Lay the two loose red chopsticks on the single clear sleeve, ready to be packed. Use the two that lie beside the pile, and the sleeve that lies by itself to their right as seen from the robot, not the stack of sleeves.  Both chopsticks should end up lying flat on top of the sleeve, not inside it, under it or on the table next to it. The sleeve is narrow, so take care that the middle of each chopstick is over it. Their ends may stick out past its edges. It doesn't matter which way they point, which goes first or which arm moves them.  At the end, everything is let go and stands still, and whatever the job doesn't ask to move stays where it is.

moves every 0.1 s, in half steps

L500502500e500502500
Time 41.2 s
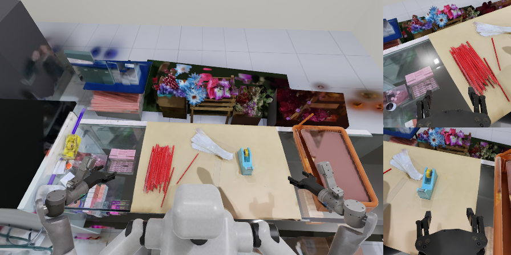C555 R620719335475560576595500531073e615724223 L404722345535559573590500457073e397723230

L504504504502502500500e498506504
L508508508502504498500e498514508
L511514513504506498500e495520512
L517516519504510498500e495526518
L523520523506512498500e493530522
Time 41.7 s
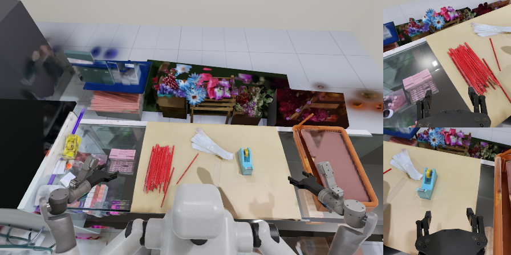C555 R620719335475560576595500531073e615724223 L407725348539557572588500453073e396727233

L529520528508514498500e493536526
L536524530508516500500e492540532
L546522533510520501500e492542538
L554522537510522501500e492542544
L560520539512524503500e491542550
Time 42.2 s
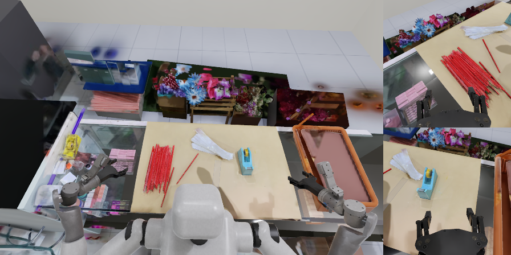C555 R620719335475560576595500531073e615724223 L415731355548553570581504442073e394735241

L570518540514526505500e491540554
L578516540514528507500e491538560
L584512539515532511500e490534566
L588508535515534513500e490528570
L592506533517534515500e490522572
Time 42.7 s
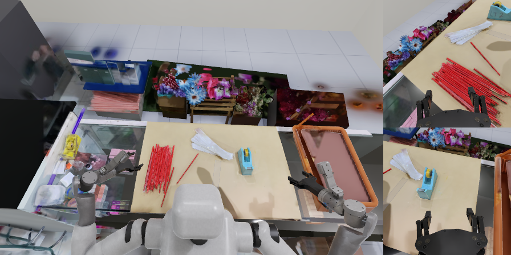C555 R620719335475560576595500531073e615724223 L433735365560550563563518425073e392744255

L595504529519536517500e492516572
L595504523519536521500e492510574
L593504519519536525500e492504576
L589502513521536527500e492498574
L584504511523534527500e492492570
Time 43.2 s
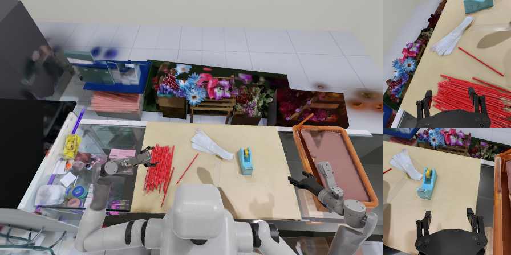C555 R620719335475560576595500531073e615724223 L457738371567554551529544415073e390746275

L578506506522534529500e492486566
L570510502520532533500e493478564
L560512501520530535500e493474560
L550514501520530535500e493470554
L540514500520528535500e493468546
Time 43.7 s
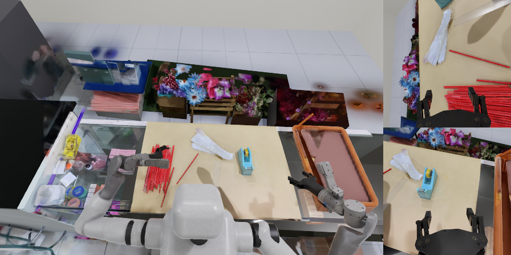C555 R620719335475560576595500531073e615724223 L471741372563564544494560421073e388741289

L530516500520526535500e494466540
L520518499520524533500e494466534
L512518501518520533500e494466528
L506518502516518533500e494464528
L500516504514516531500e495466524
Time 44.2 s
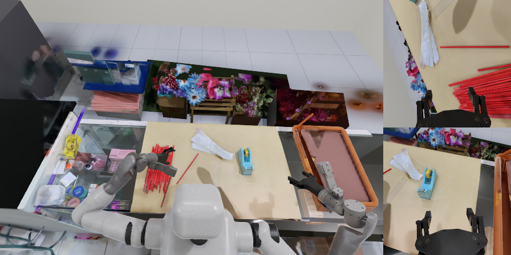C555 R620719335475560576595500531073e615724223 L475746373549575545458565437073e387732297

L494514504512514529500e495468518
L492512504513512527500e495470514
L490510505511510525500e495474510
L490510503509508521500e498478508
L490506503507508516500e498482504
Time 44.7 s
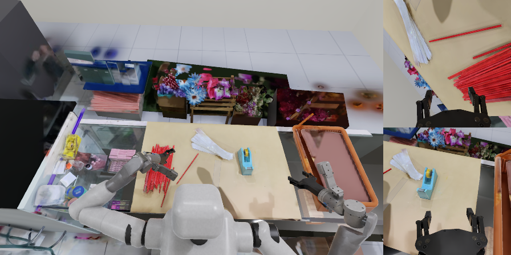C555 R620719335475560576595500531073e615724223 L473749374537580548440560447073e386725300

L492506502505506512500e498486502
L492504504505504510500e498488502
L496502502504502506500e498492502
Le500496502
hold
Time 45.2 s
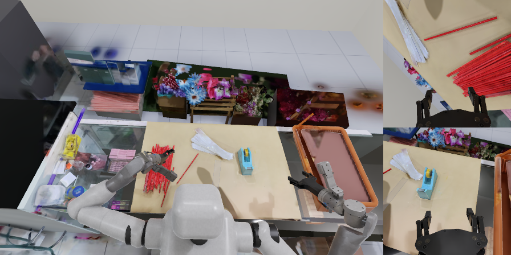C555 R620719335475560576595500531073e615724223 L471750375533580550435558450073e385723300

hold
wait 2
L506502500500504500500e502500504
L520506501498512500500e507504516
L542512500494522500500e516506533
L562516499492532502500e523504551
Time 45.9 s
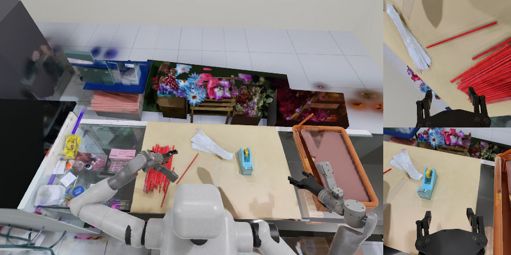C555 R620719335475560576595500531073e615724223 L476751375537581546431557455073e387724303

L578518496492542504500e532500566
L589522491492552508500e540492574
L593526485493558512500e550480583
L589530483495562516500e557466585
L577534480495564522500e564450584
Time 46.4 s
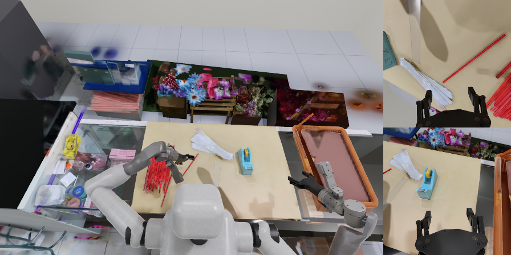C555 R620719335475560576595500531073e615724223 L499759370545588517411546495073e399719323

L559536481496562528500e570436580
L539534488500560534500e574424570
L516532497502556536500e575418558
L495526510504548538500e572414544
L479520521504540538500e568416530
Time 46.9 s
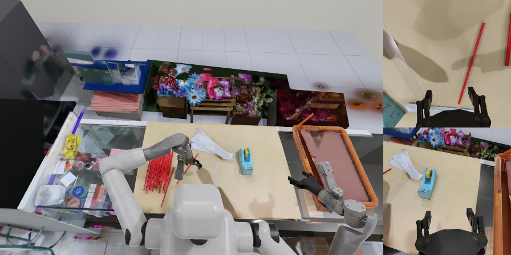C555 R620719335475560576595500531073e615724223 L505767367520598499411519541073e416701338

L470510528504532534500e561422519
L466502530504524530500e550434509
L471496526505516524500e538450504
L481496519503508514500e522470501
L491498510502502504500e508486498
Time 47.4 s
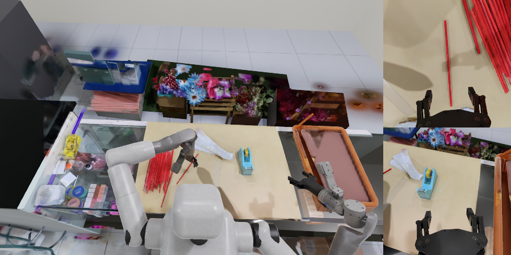C555 R620719335475560576595500531073e615724223 L499768373500600500417500555073e426689340

hold
hold
hold
hold
L500512500500500500460
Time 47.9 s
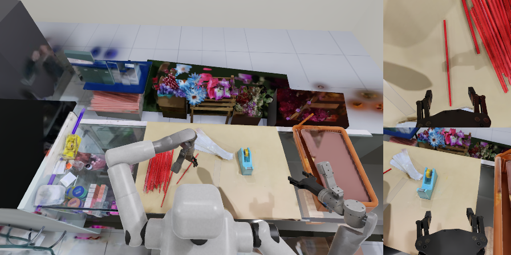C555 R620719335475560576595500531073e615724223 L499768373500600500417500555073e426688340

L500524500500500500460
L500526496498500500460e510488501
L502526496498500500479e512480499
L498524502502500502491
L498522500
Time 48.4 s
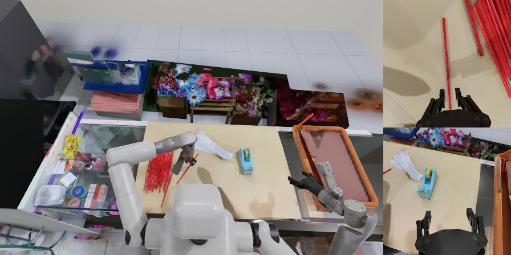C555 R620719335475560576595500531073e615724223 L499774373500600501417499555022e428687340

L500526496
L500530498e512492503
L502526496e516486501
L498522500500502502493
L500526500500502502493
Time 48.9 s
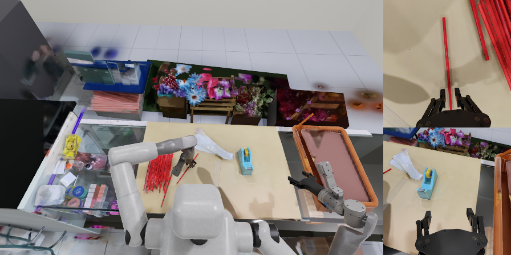C555 R620719335475560576595500531073e615724223 L499779373500600501417500556020e429687341

L500524498500500500495
L500516498
L500512498498500500494
L502510498498500500494e508498502
L502506500500500500487e506496500
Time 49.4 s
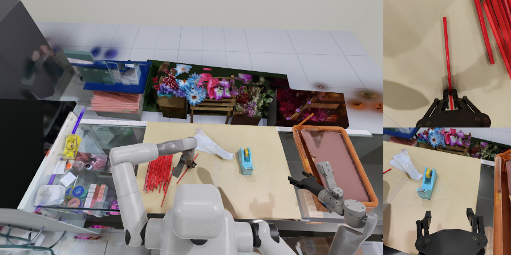C555 R620719335475560576595500531073e615724223 L499783373500600500417500556009e429689342

L498504502500498502492
hold
hold
hold
L502490498
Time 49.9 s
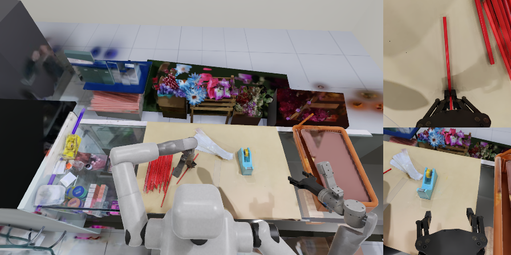C555 R620719335475560576595500531073e615724223 L499783373499600500417500555005e430688342

L506480496
L508480498
L508478498
L508474494
L510468495
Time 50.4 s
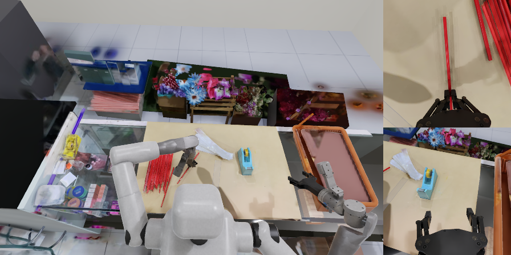C555 R620719335475560576595500531073e615724223 L500778372499600500416499555005e431685341

L510468495
L510468495
L508476496
L506488498
L504496498e504488496
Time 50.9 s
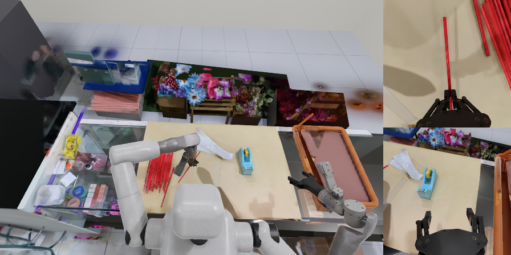C555 R620719335475560576595500531073e615724223 L502773371499600500416499555005e432681340

L504496498e504488496
hold
hold
hold
hold
hold
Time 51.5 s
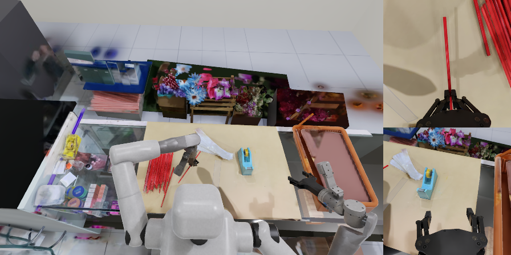C555 R620719335475560576595500531073e615724223 L502773371499600500417499555005e433680340

hold
hold
L510502499502498498496e504500502
L540500496502492496496e524500507
L579500488504484494496e553498513
L609502478504476494496e577500514
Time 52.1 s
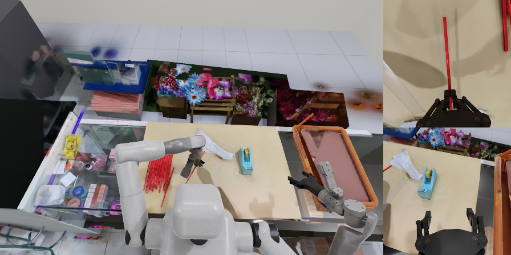C555 R620719335475560576595500531073e615724223 L513773370502600502412501547005e440679341

L620506463502472496496e593502513
L619510446500468500496e600504507
L606512436498468502496e598506501
L588514431496472504496e586508497
L563512439496478504496e568510494
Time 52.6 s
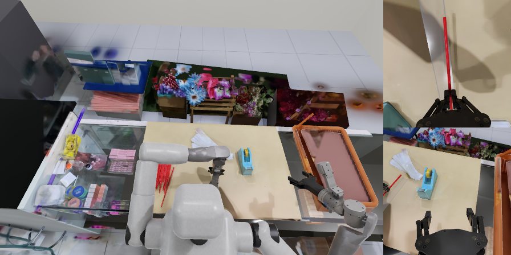C555 R620719335475560576595500531073e615724223 L537775357501600502403501523005e461680342

L538508460498488504496e542508496
L515502485e518504499
L506500496
hold
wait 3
L496512502
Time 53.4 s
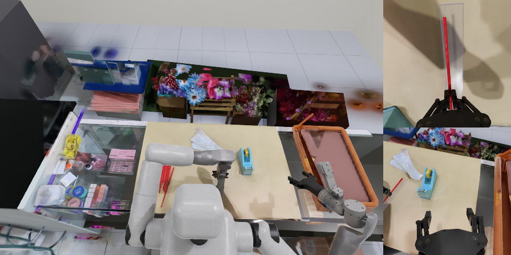C555 R620719335475560576595500531073e615724223 L542776352499600501402499518005e466681341

L492522502
L490520501
L494520500
L496522500
L496518500
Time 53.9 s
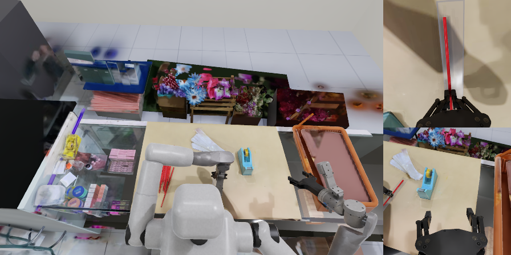C555 R620719335475560576595500531073e615724223 L541781352500600501402500517005e466683342

L498512500
L500512500
L498508500500502500514
L498504502500502500506
hold
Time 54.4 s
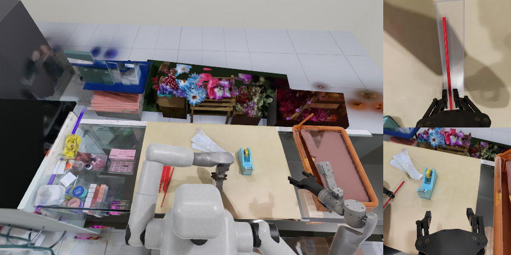C555 R620719335475560576595500531073e615724223 L541782352500600501402500518013e466684342

hold
hold
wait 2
L498488500
L498476500
L502476500
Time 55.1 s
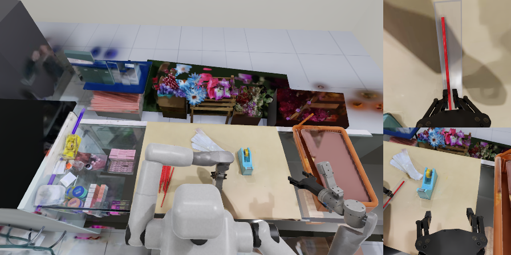C555 R620719335475560576595500531073e615724223 L540780352499600500402499518010e466683342

L498476500500500500511
L492472500500500500511
L492468502500500498508e491470489
L494474500e495470488
L494484504
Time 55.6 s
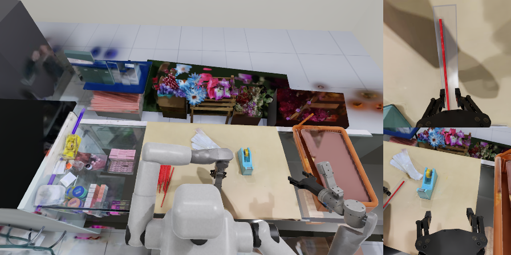C555 R620719335475560576595500531073e615724223 L539775352500600500402500518021e464678340

L496494500
hold
hold
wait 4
L490500503e496498500
L459496514502500504500e474492501
